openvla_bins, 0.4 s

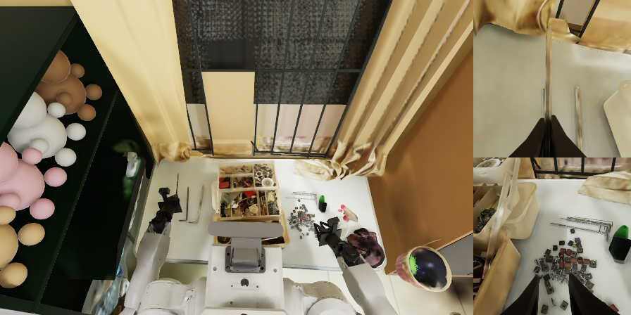R 369 304 1285, -34 -43 84, 94 -16 30, 26. L -296 190 1390, 12 -46 88, 98 -11 -19, 6. Camera 1424, -2 -56 -83

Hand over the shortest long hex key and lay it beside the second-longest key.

163 179 169 105 172 123 77 107 165 192 100 74 130 0
